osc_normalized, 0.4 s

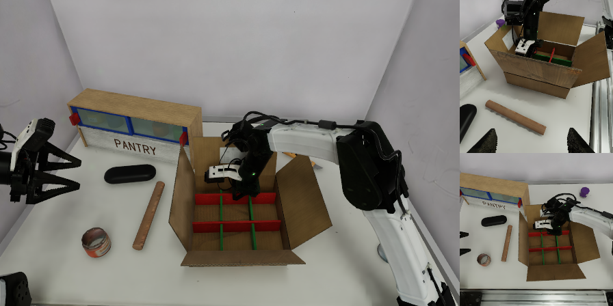R 340 -37 39, -3 31 -95, -100 -6 1, 5. L 190 285 275, 31 -85 -42, -94 -35 1, 64. Camera -183 -18 678, 74 0 -67, 2 -100 2

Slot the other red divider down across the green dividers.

[-0.008, 0.001, -0.013, 0.004, 0.010, -0.006, 0.37, 0.000, 0.000, 0.000, 0.000, 0.000, 0.000, -0.36]
